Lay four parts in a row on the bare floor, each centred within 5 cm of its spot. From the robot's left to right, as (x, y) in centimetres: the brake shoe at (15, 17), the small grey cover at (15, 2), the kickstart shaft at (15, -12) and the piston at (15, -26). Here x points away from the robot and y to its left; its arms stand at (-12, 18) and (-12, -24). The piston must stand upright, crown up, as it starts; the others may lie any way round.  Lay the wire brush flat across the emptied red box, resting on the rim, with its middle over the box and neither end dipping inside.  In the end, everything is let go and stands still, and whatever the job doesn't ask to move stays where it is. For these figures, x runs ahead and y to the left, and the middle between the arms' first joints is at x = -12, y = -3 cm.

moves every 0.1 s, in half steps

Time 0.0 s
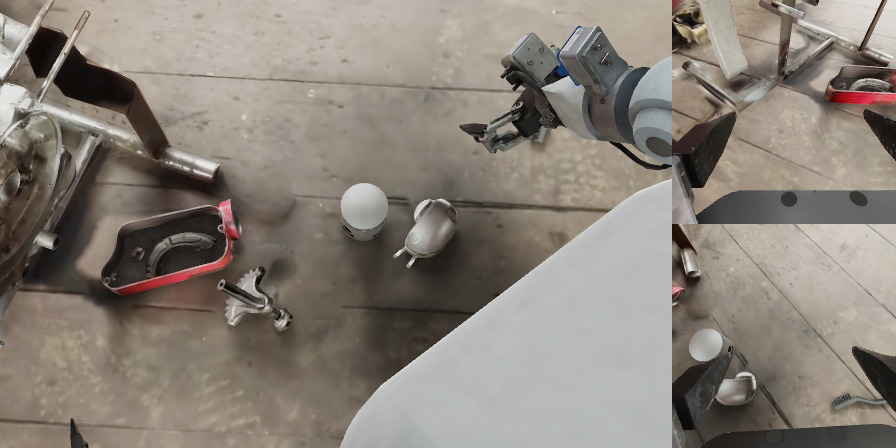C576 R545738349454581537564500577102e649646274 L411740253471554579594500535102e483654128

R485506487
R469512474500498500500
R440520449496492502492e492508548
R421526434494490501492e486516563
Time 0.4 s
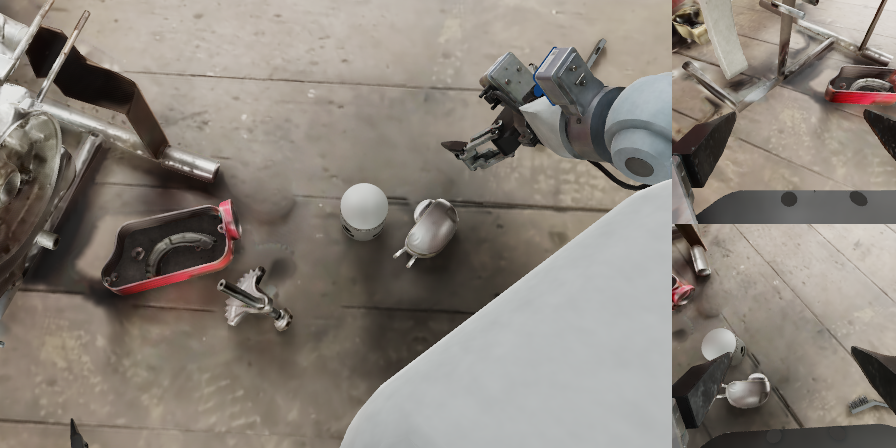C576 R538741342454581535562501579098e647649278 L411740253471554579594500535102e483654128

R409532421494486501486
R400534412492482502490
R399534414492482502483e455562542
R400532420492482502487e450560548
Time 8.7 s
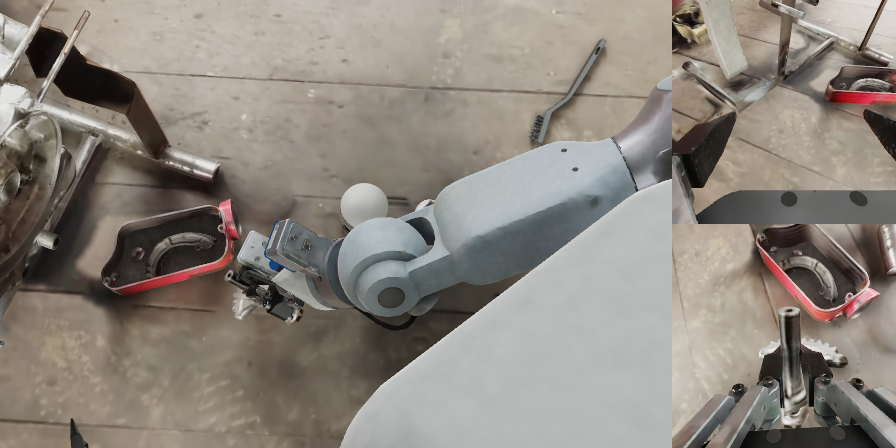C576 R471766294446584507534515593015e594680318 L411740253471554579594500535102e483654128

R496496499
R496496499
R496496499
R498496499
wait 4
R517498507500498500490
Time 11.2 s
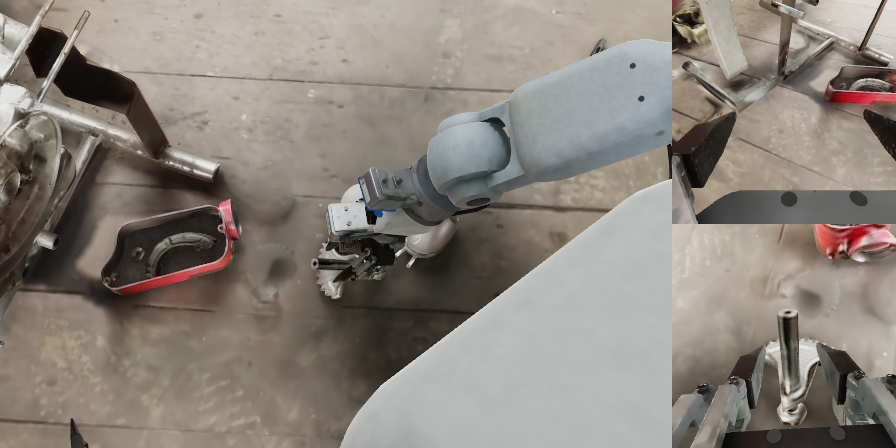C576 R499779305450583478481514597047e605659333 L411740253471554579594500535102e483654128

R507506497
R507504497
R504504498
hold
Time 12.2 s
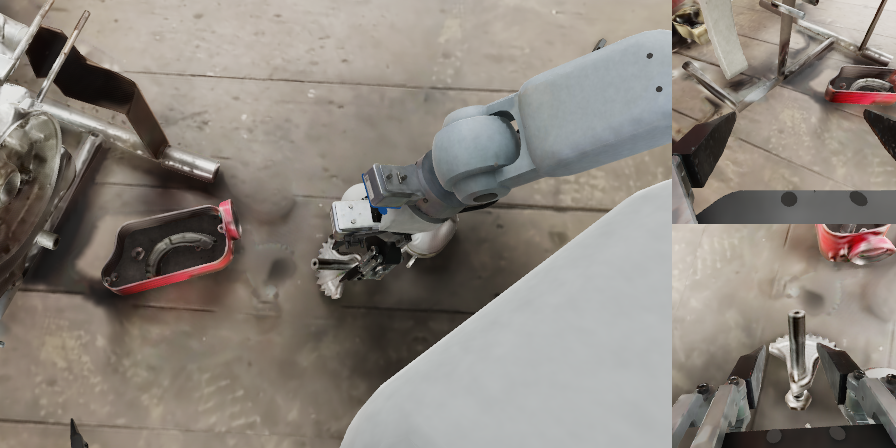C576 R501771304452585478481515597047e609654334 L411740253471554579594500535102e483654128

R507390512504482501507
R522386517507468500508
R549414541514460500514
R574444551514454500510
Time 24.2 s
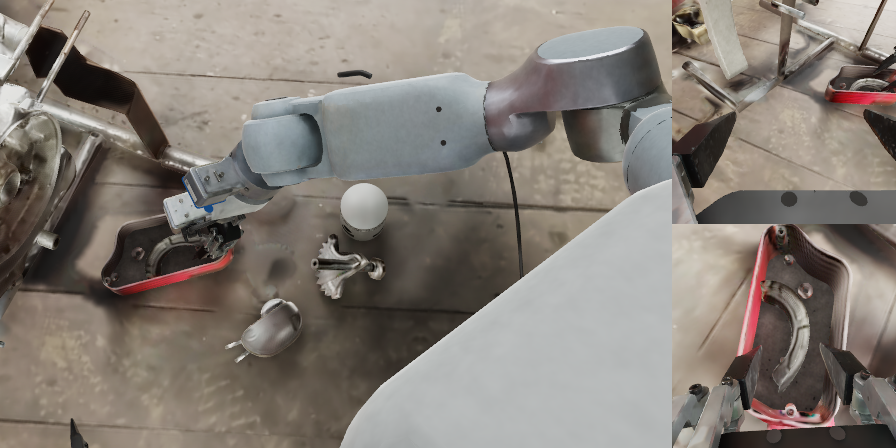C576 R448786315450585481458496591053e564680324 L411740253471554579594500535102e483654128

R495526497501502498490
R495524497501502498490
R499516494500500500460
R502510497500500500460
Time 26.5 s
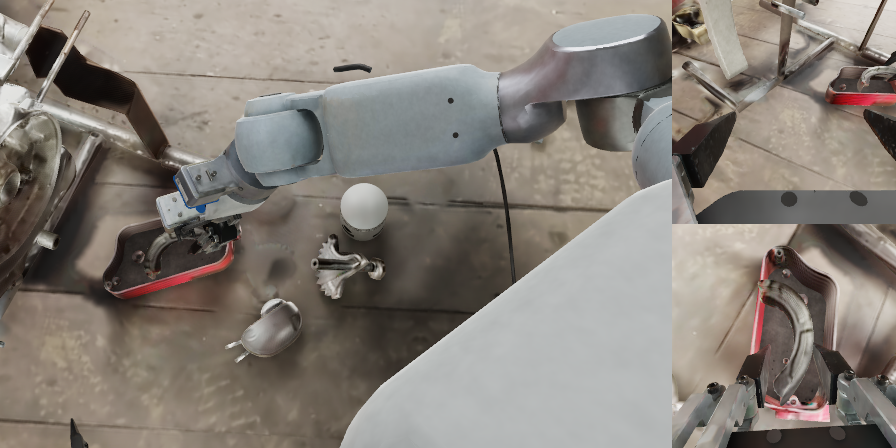C576 R448776313452586483459496591038e567678326 L411740253471554579594500535102e483654128

R489452480
R490476493
R495490504
R493492503
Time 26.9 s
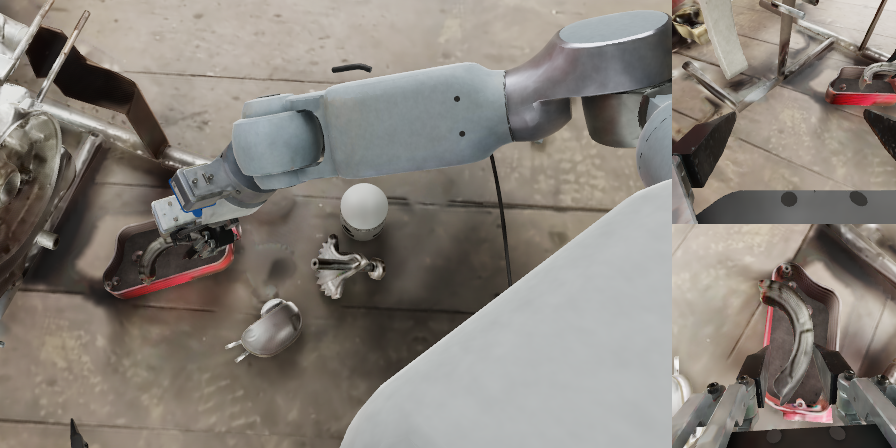C576 R447772311451585482459496591038e568678327 L411740253471554579594500535102e483654128

R493492503
R494494501
R496496499
hold
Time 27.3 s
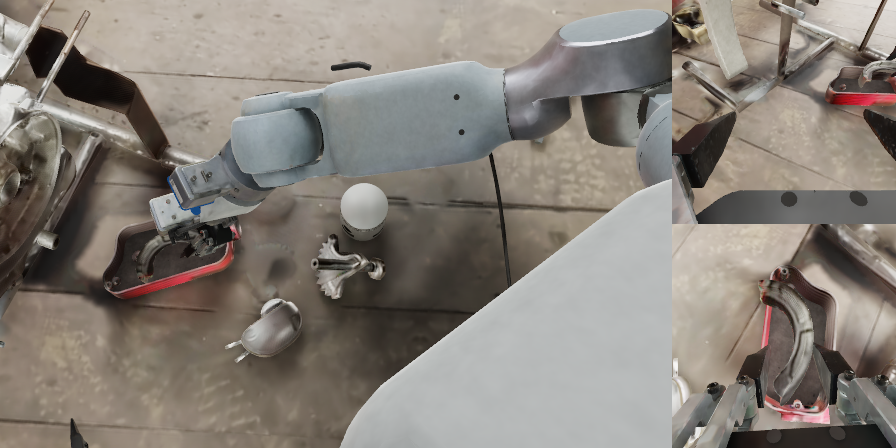C576 R447772311451585482459495591038e568678327 L411740253471554579594500535102e483654128

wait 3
R500488478500496500490
R502478458500492500490
R503476417500482500490
R507482391500478500490
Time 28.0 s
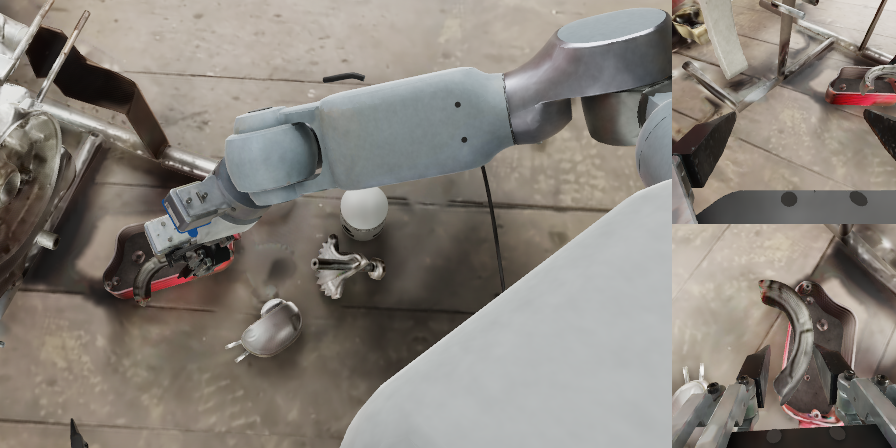C576 R447768304452585479454495589038e568678327 L411740253471554579594500535102e483654128

R505490368500474500490
R505498361500472500490
R508524365498468499490
R509548373498462499490e441506487
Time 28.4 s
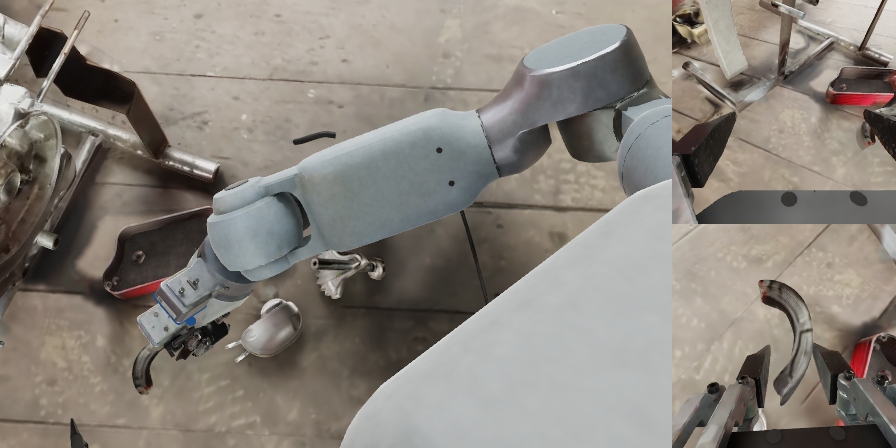C576 R446767277456585470437495578038e562680324 L411740253471554579594500535102e483654128

R510578417501468498490e442504485
R508594460504478498490
R510584492502490497490
R510564500
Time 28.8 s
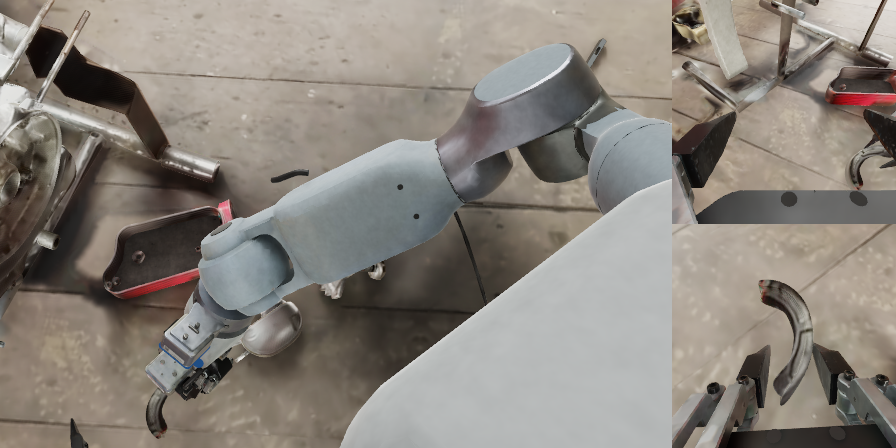C576 R446783264462584462424495565038e552682320 L411740253471554579594500535102e483654128

R508548503
R507538500
R506524499501498498523
R504512501501498498523
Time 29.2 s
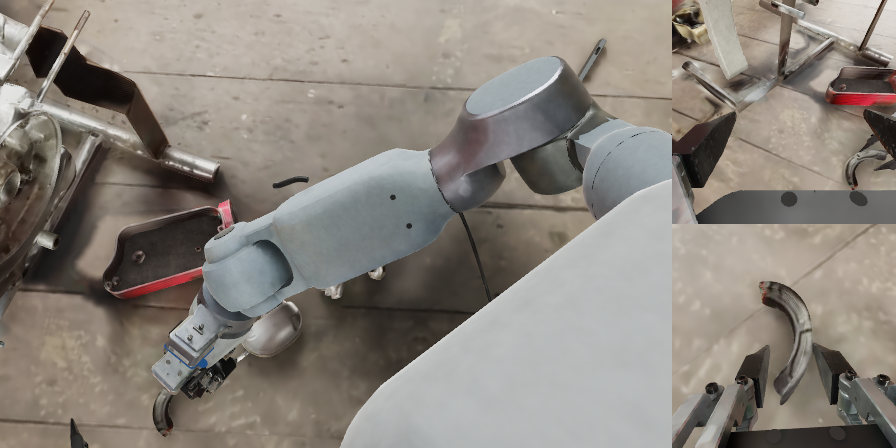C576 R447789265463585462424496565046e550683318 L411740253471554579594500535102e483654128

R503504499500500500520
R503504502500500500507
R504504501
R504506501
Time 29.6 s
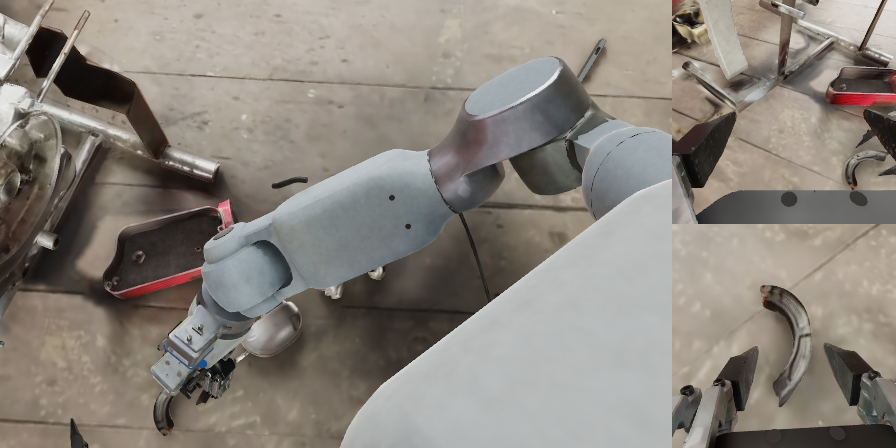C576 R447789265463585462424496565059e550683317 L411740253471554579594500535102e483654128

R504504501
R504504501
hold
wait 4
R500478500
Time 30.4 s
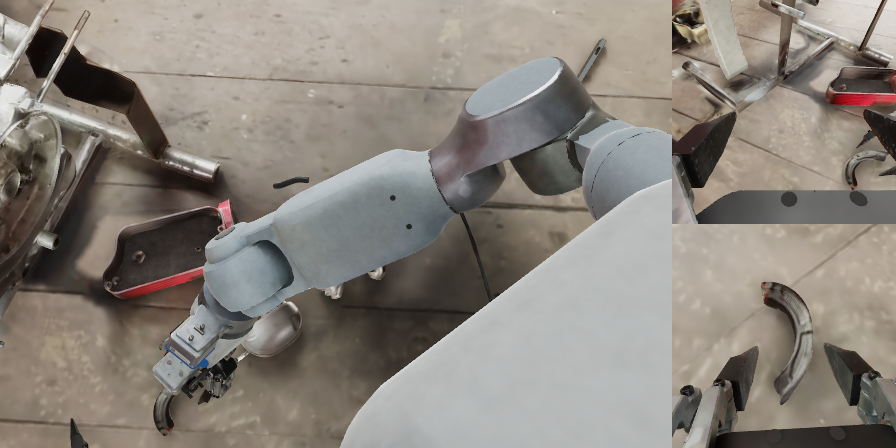C576 R448789265463585462424496565059e551682318 L411740253471554579594500535102e483654128

R500456500
R499416504502498501500
R500388510502496501500
R519380530500492500509
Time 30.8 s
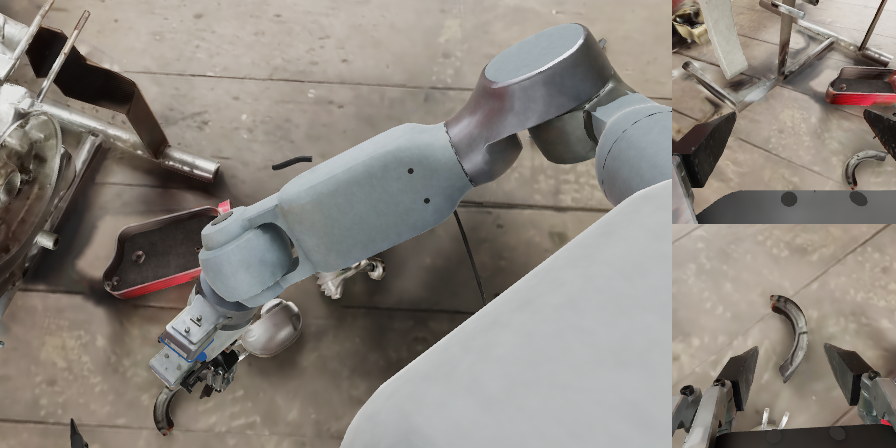C576 R450776266465586463423496564059e554679324 L411740253471554579594500535102e483654128

R538386550501488498509
R561418578504488498513
R571440587504488498508
R584470594504488498511
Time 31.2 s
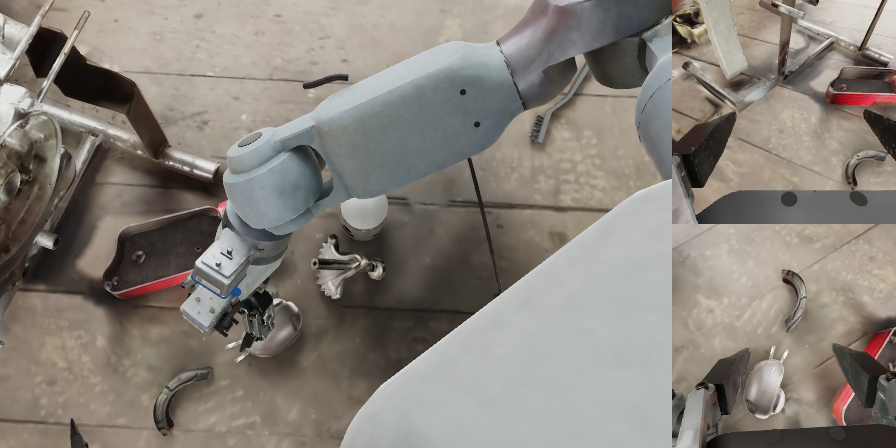C576 R462760280471587461418498557073e565666337 L411740253471554579594500535102e483654128

R583484595504488498507
R587496596505490496510
R584498596504490498507
R587502596504490498510
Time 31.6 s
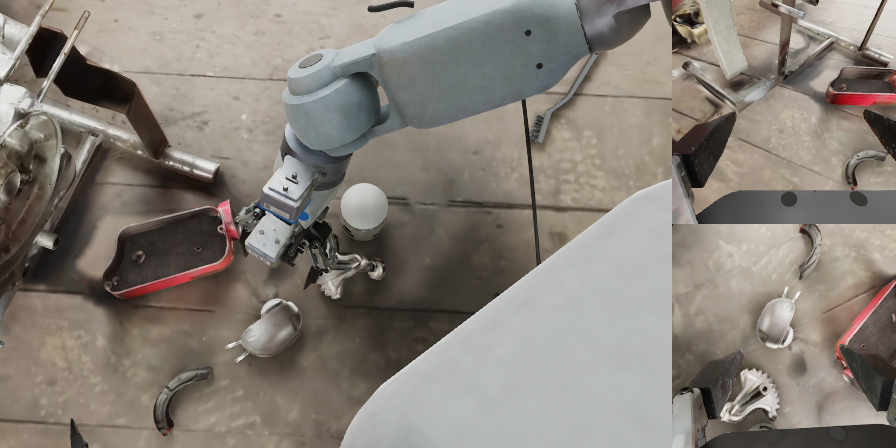C576 R483758301476589460413498549085e581655344 L411740253471554579594500535102e483654128

R587504600505492496507e565468504
R588508601505492496509e562474498
R584510601502494497507
R583512598502494497508
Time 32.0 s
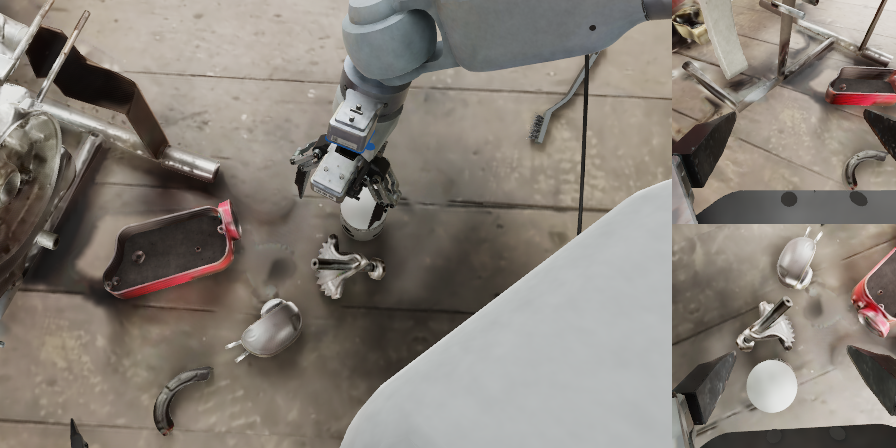C576 R501760321481590461410500543096e593648344 L411740253471554579594500535102e483654128

R579514600504496498505
R565514578504498498500
R549512560
R521504529
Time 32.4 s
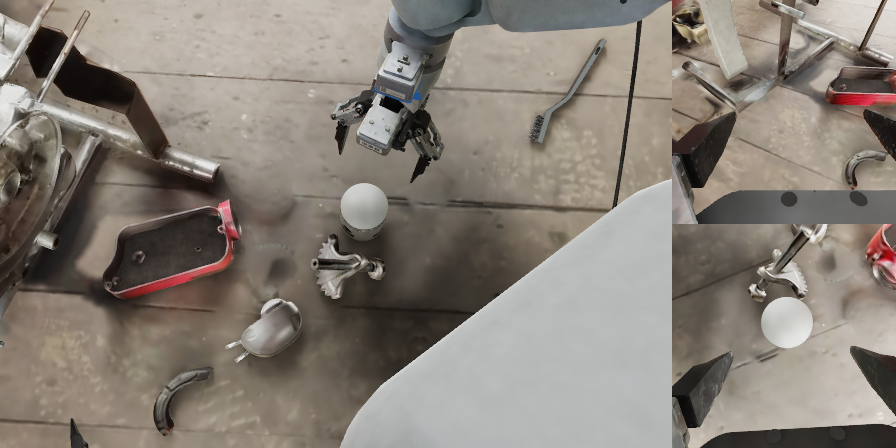C576 R513763335483591462409500541099e598645344 L411740253471554579594500535102e483654128

R507500512e505506496
Re501508496
R496498499
hold
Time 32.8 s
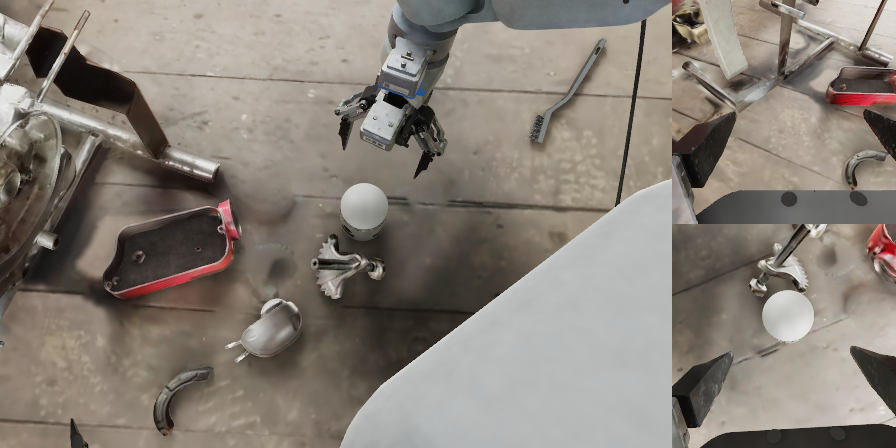C576 R514763336483591462409500541099e599646343 L411740253471554579594500535102e483654128

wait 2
R494520491
R489542480
R489564466
R492576463
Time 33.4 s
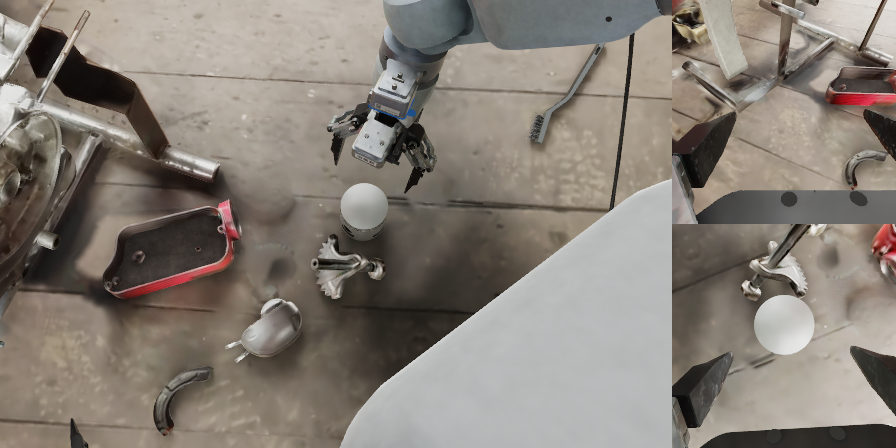C576 R511771332482591462409499541099e595650343 L411740253471554579594500535102e483654128

R494572467
R495562472
R496546481
R500536483
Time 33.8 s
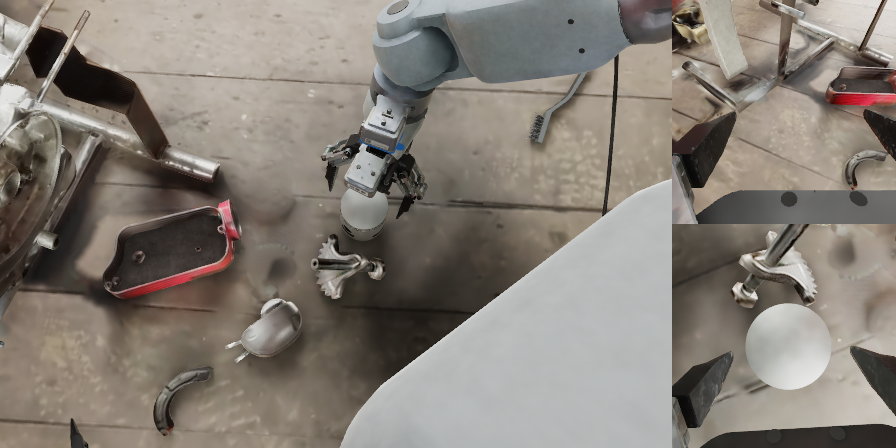C576 R509782326482591462409499541099e590656341 L411740253471554579594500535102e483654128

R501520491501498498460
R501510496500498500460
R500502500500500500460e502508494
R502502501498500499460
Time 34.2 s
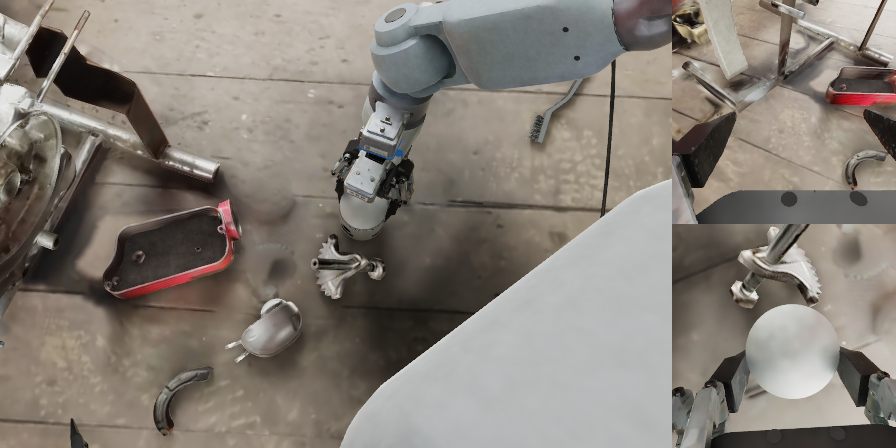C576 R509784326483591462408500540066e589658340 L411740253471554579594500535102e483654128

R500502500500500500460
R500502500500502500460
R500482500500500500460
R501462498
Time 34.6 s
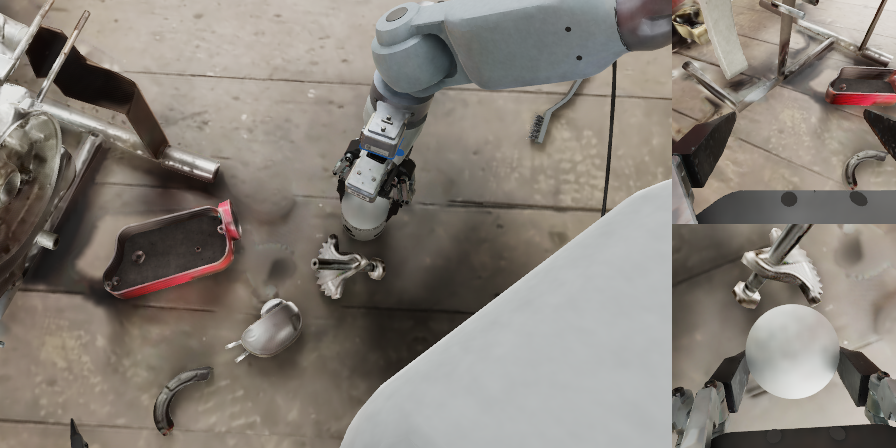C576 R510783325483591462409500540066e591657340 L411740253471554579594500535102e483654128

R500446500
R497440501
R503442502
R509446501
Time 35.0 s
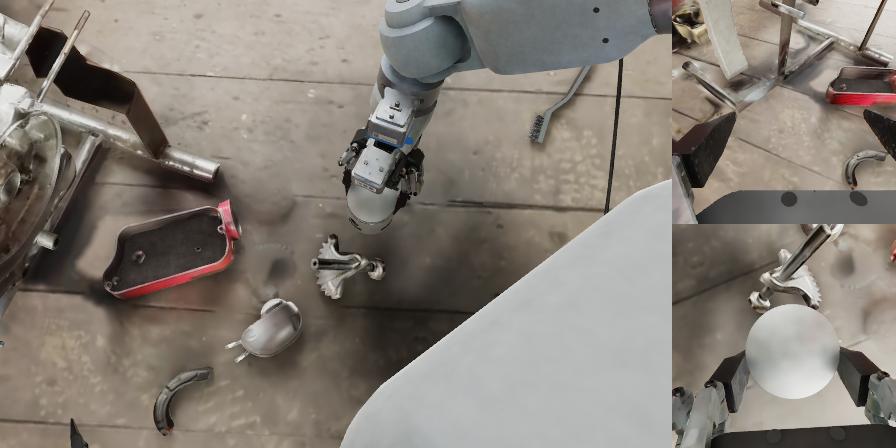C576 R512772326484591462409500540066e596652341 L411740253471554579594500535102e483654128

R504466501
R497486501
R496494499
R494494501
R494494501
R496496502
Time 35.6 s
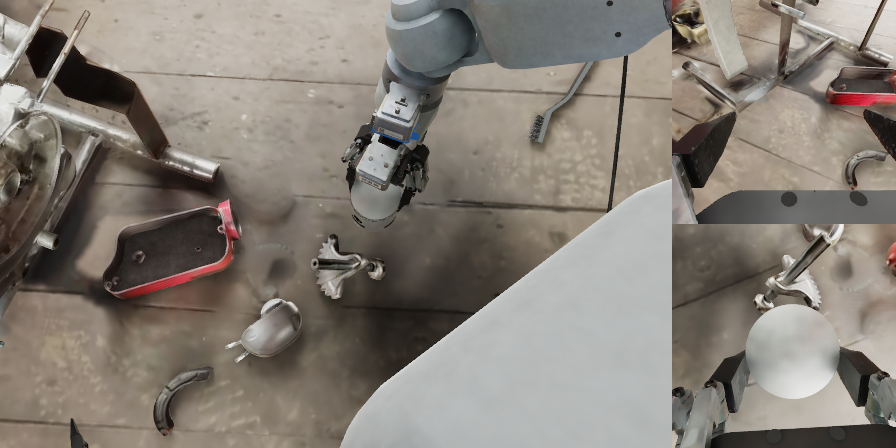C576 R513770326483591462408500540066e598650342 L411740253471554579594500535102e483654128

R497496501
hold
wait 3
R519498501500504500490
R538496502
